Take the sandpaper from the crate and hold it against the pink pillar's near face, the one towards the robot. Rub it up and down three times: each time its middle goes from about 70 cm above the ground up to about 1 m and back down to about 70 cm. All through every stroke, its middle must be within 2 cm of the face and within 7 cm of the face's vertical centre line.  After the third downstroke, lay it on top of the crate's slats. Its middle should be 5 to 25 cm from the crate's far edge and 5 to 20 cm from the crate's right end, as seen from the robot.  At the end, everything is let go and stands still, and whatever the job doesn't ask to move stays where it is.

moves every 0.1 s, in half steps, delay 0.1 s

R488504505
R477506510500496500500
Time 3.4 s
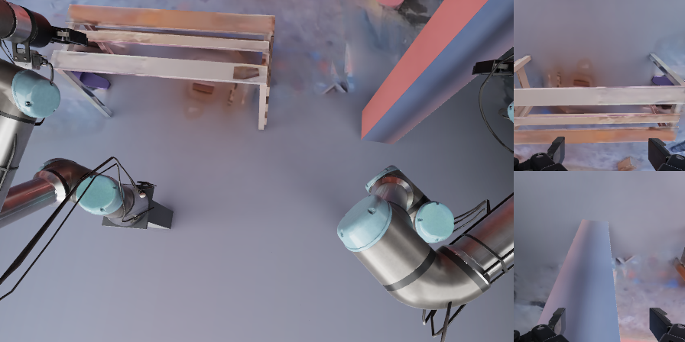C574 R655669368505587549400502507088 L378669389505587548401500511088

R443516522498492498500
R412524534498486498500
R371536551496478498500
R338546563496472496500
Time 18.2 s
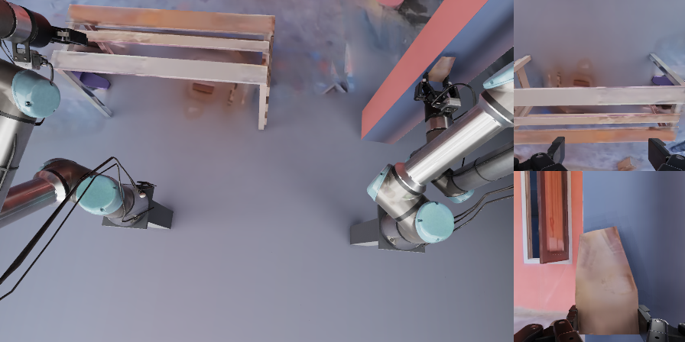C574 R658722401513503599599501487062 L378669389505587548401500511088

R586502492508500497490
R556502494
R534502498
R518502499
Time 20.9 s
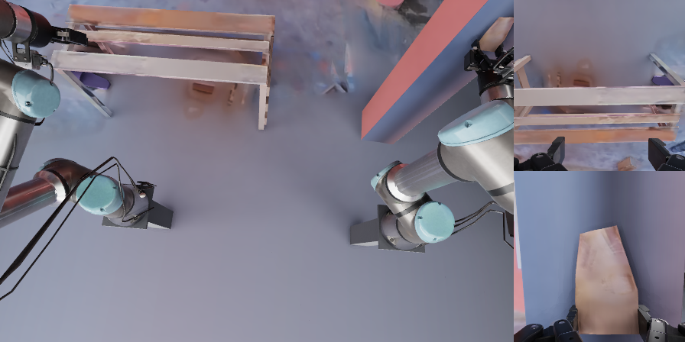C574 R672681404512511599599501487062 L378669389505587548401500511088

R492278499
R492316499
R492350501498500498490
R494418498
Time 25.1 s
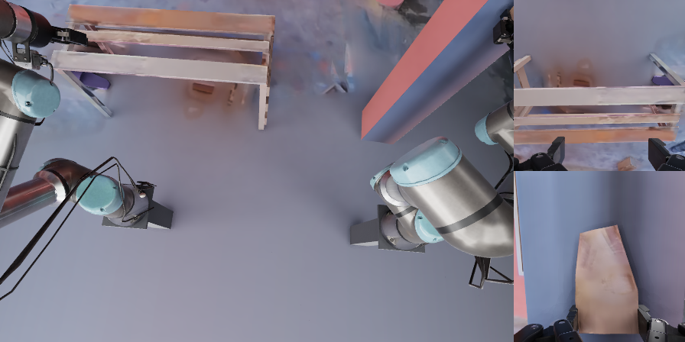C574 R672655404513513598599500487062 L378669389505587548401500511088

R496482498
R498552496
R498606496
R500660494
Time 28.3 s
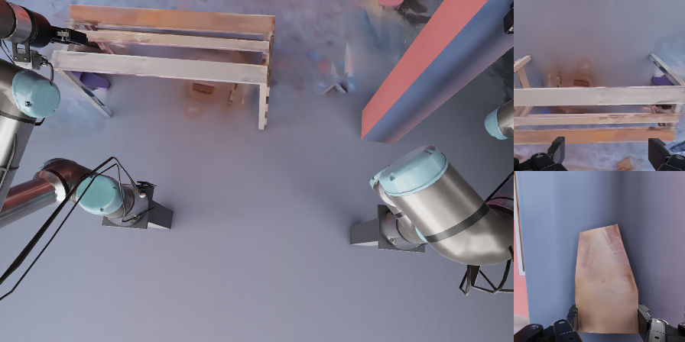C574 R671650404512515598599500487062 L378669389505587548401500511088

R500694494
R500724494
R498744496
R496750496
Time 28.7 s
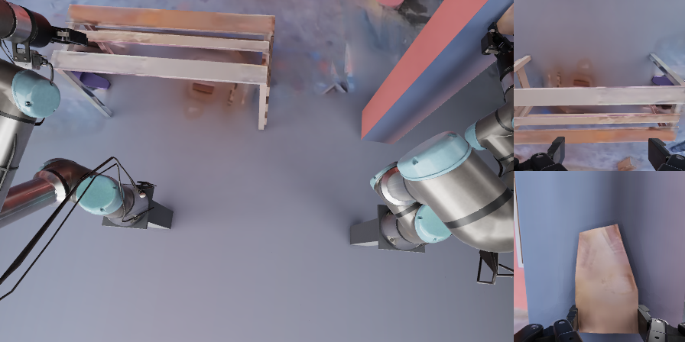C574 R672671403513516598599500487062 L378669389505587548401500511088

R496750496
R494732498
R494714498
R494676498
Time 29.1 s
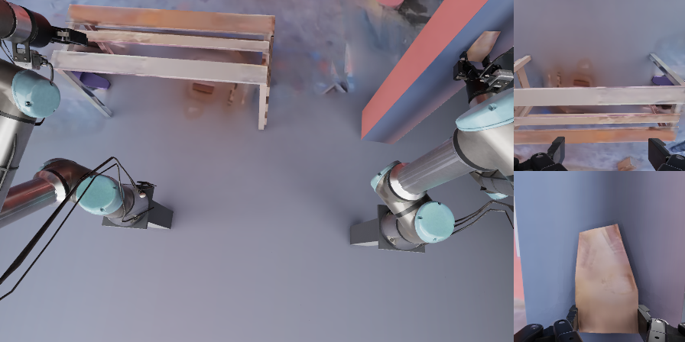C574 R672701404513516598599500487062 L378669389505587548401500511088

R494644500
R494598500
R496562500
R498534498
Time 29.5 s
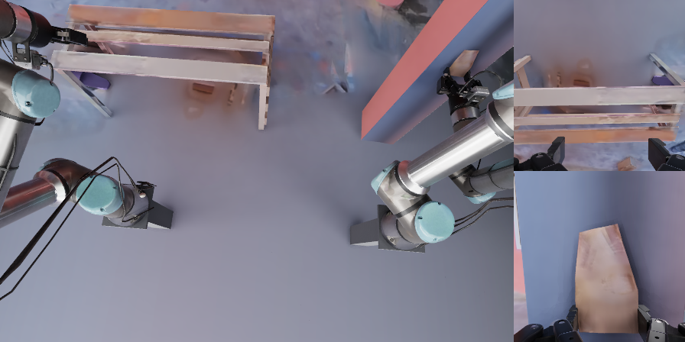C574 R672719404512516598599500487062 L378669389505587548401500511088

R498516498
R500508498
hold
hold
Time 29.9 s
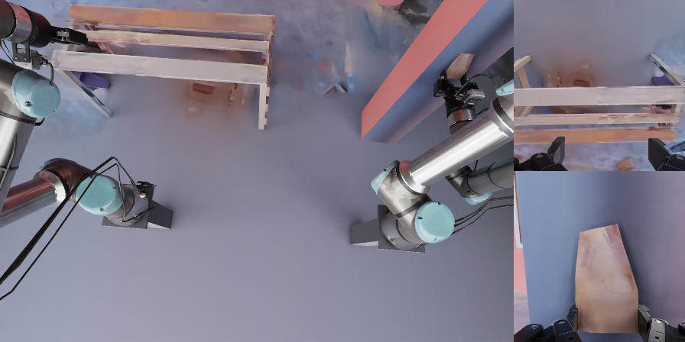C574 R671722404512516598599500487062 L378669389505587548401500511088

hold
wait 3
R488498495
R477498490
R440498478
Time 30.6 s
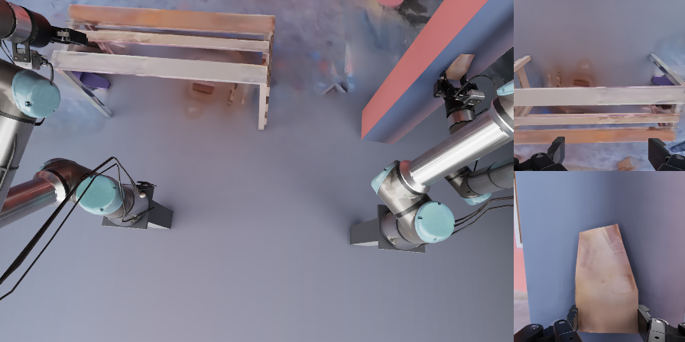C574 R671723403512516598599500487062 L378669389505587548401500511088

R408498470
R360498476492500501490
R324500482484500501490
R298504500474500502490
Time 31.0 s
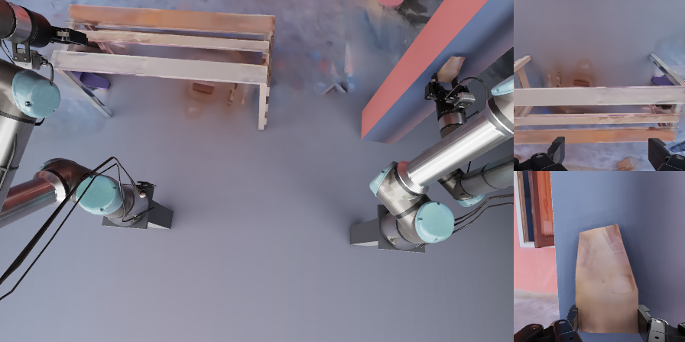C574 R661723401512517598599500487062 L378669389505587548401500511088

R282510513468498502490
R276518530462498503490
R272522542458498503490
R271528556454498503490
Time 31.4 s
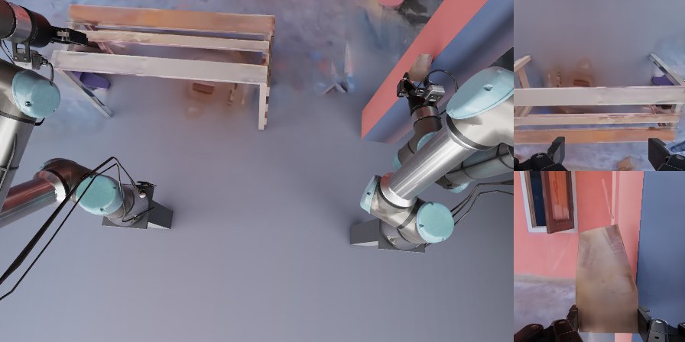C574 R636724403511530595599501488062 L378669389505587548401500511088

R272530564452498501490
R272532570450498501490
R275534574448498502490
R275534578444498502490
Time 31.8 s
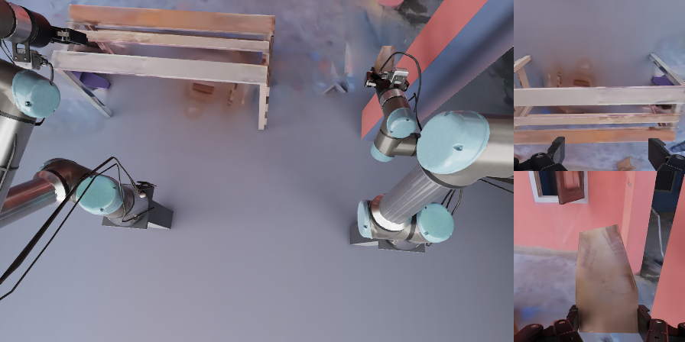C574 R609729411510549587599500489062 L378669389505587548401500511088

R277536580442498504490
R279540581440496504490
R281542583440496504490
R281542583440496504490
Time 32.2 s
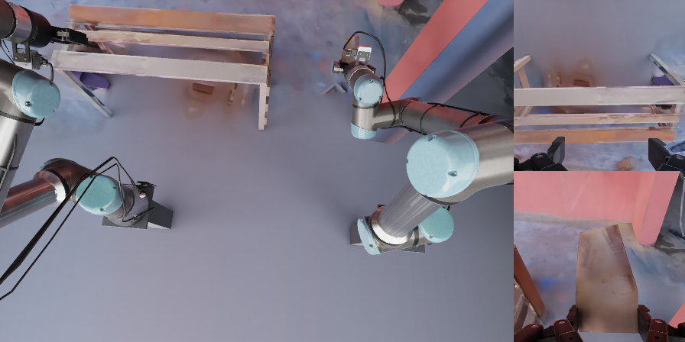C574 R583734421508568573599500490062 L378669389505587548401500511088

R283542583440498504490
R283544583442498504490
R283544583442498504490
R281544583444498504490
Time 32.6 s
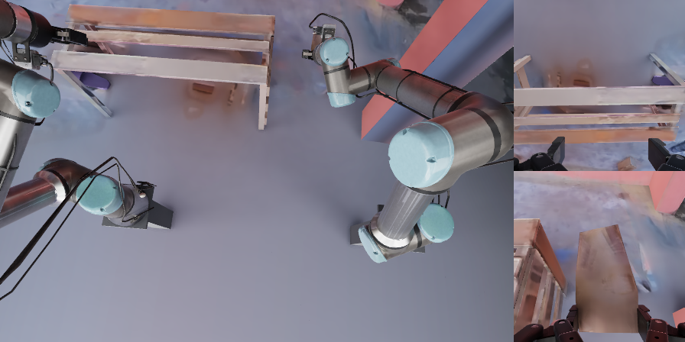C574 R557739432505584553600500491062 L378669389505587548401500511088

R281544585446498504490
R283548583448498504490
R285554583450498503490
R295572576454498503490
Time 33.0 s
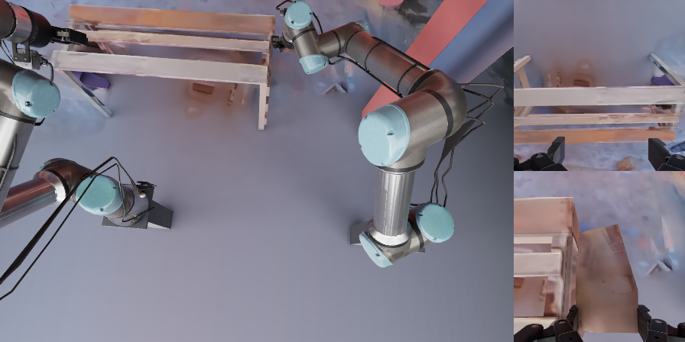C574 R530745443503594533600500492062 L378669389505587548401500511088

R304590572458498503490
R332606558466498502490
R355618546472498504490
R388612532480498501490
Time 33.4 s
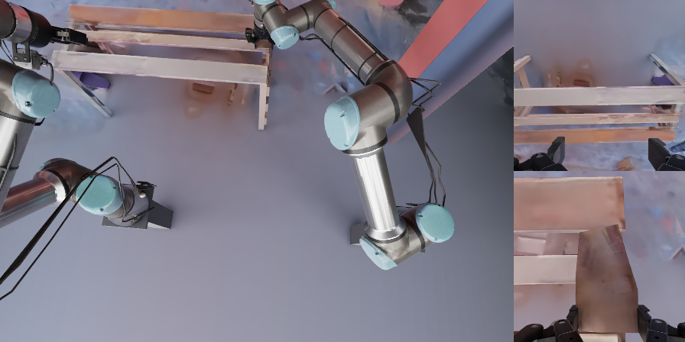C574 R509753452502599517600500493062 L378669389505587548401500511088

R415602524488500501490
R441580514494500500490
R461562509
R474540504
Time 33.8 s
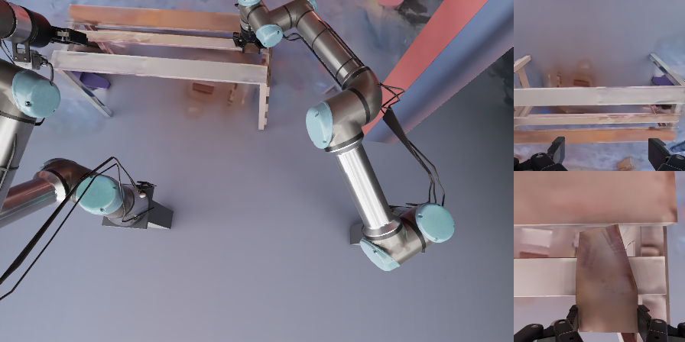C574 R496765456501600509600500493062 L378669389505587548401500511088

R484524501
R490514499
R494508498
R496504498
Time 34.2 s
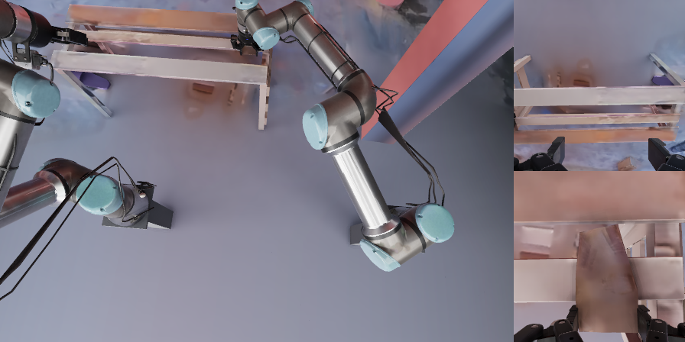C574 R494770457501600509600500493062 L378669389505587548401500511088

R496502498
hold
hold
hold
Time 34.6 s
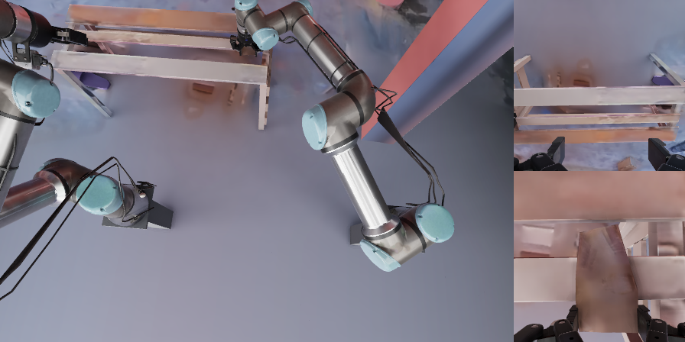C574 R493771457501600509600500493062 L378669389505587548401500511088

hold
hold
R502498502500500500527
R502498502500500500527
R502498502500500500527
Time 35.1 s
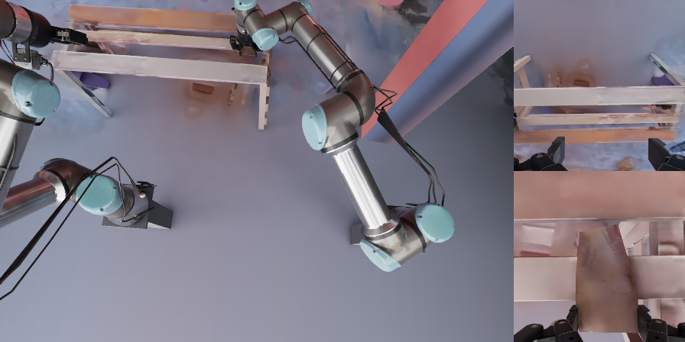C574 R493771456501600509600500493062 L378669389505587548401500511088

R502498502500500500527
R502492500500500500525
R502484500500500500509
R502458498
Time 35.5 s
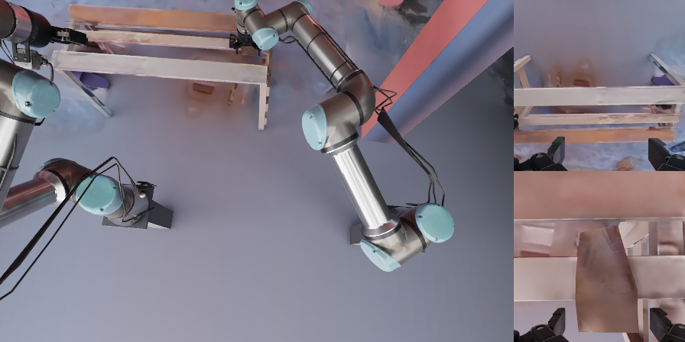C574 R493770456501600509600500493088 L378669389505587548401500511088

R500434498
R500400498
R498378496
R498376496
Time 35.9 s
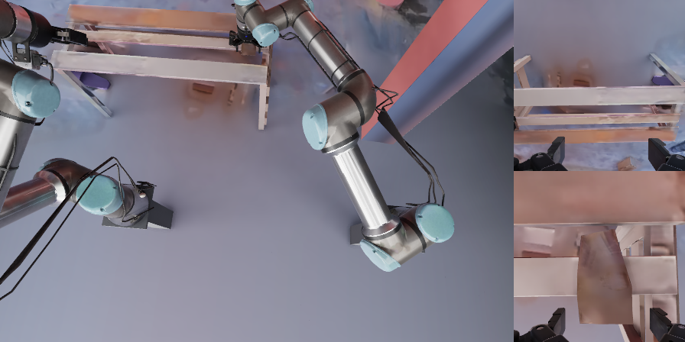C574 R493764456501600509600500493088 L378669389505587548401500511088

R498380494
R498404494
R500432494
R500458494
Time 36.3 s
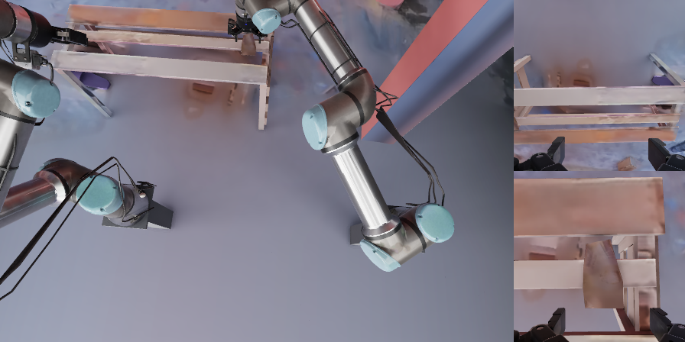C574 R493751456501600509600500493088 L378669389505587548401500511088

R500476496
R498488496
R498496498
hold
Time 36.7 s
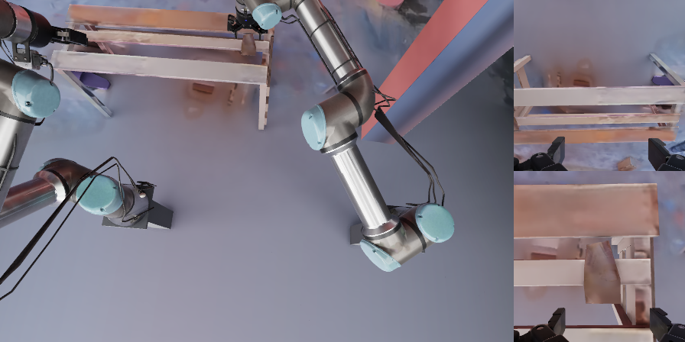C574 R493745456501600509600500493088 L378669389505587548401500511088

hold
hold
hold
hold
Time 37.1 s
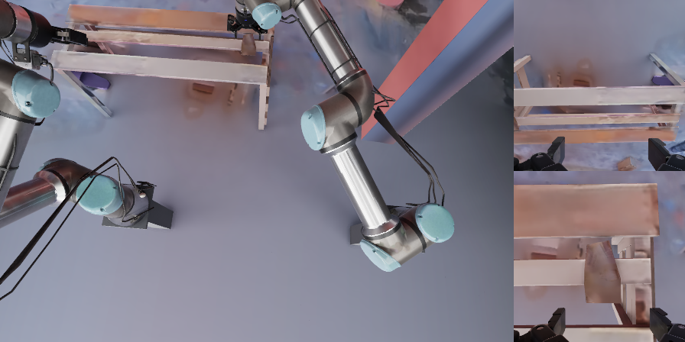C574 R493745456501600509600500493088 L378669389505587548401500511088

hold
hold
hold
hold
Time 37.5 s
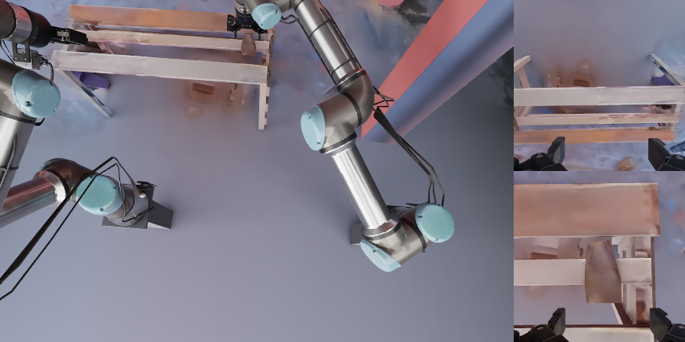C574 R493745456501600509600500493088 L378669389505587548401500511088

hold
hold
hold
hold
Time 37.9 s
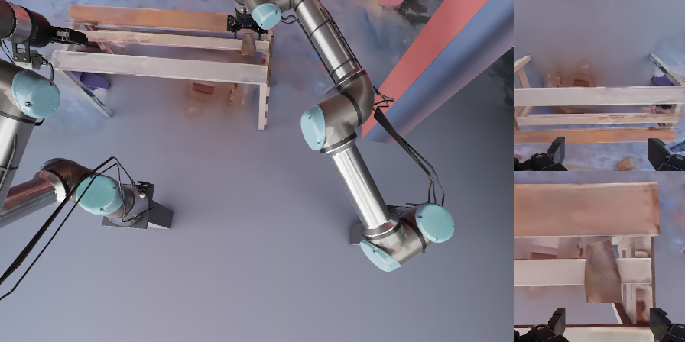C574 R493746455501600509600500493088 L378669389505587548401500511088

hold
hold
hold
hold
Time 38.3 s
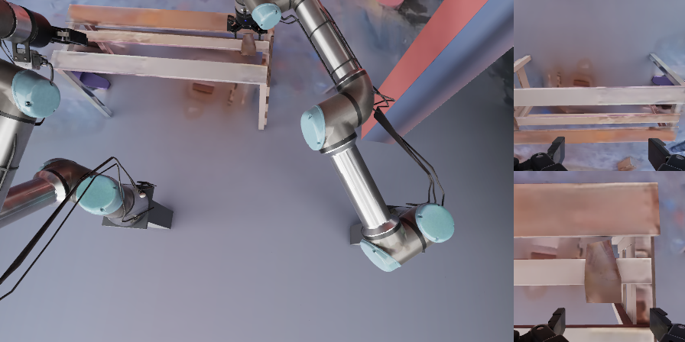C574 R493746456501600509600500493088 L378669389505587548401500511088

done
